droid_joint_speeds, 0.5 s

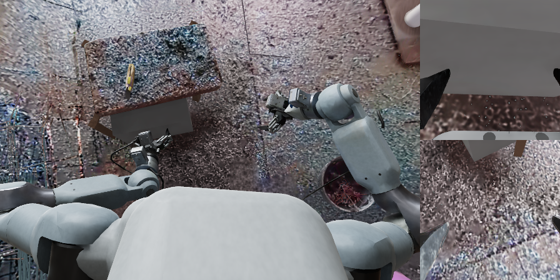R joints -50 40 3 105 -1 -31 -67, 385 -148 269, 9 54 -84, 99 -17 1, 101. L joints 57 -32 48 -109 -71 -29 -55, 322 248 139, 73 9 -68, 26 -95 16, 101. Camera 109 14 1202, 18 1 -98, 7 -100 0

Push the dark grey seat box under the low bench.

[0.00, 0.00, 0.00, 0.00, 0.00, 0.00, 0.00, 0.00, 0.07, -0.02, -0.13, 0.03, 0.01, 0.07, 0.05, 0.00]
